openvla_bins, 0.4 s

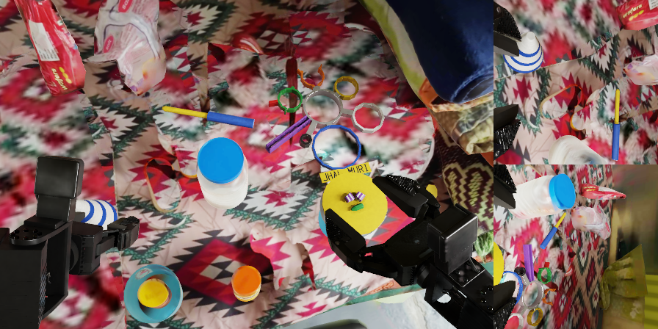R 155 41 683, -51 -56 65, 83 -51 22, 82. L -231 86 713, 2 -15 99, 99 13 1, 59. Camera 865, 0 -35 -94

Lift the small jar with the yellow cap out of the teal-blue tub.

112 126 129 132 125 128 255 135 138 129 117 128 134 185
